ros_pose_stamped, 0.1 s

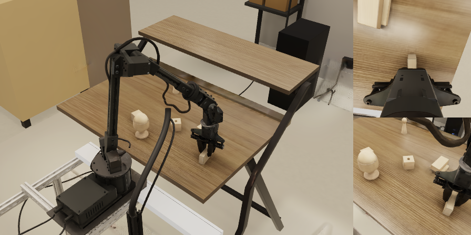R 242 -121 30, 2 0 -100, 15 -99 1, 15. Camera -478 -615 792, 61 52 -60, 64 -77 0
pose: {position: {x: 0.2416, y: -0.1214, z: 0.0303}, orientation: {x: 0.997, y: 0.074, z: 0.010, w: 0.002}}
gripper: {position: 0.0148}

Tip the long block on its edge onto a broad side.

pose: {position: {x: 0.2415, y: -0.1267, z: 0.0374}, orientation: {x: 0.996, y: 0.073, z: -0.003, w: -0.049}}
gripper: {position: 0.0000}
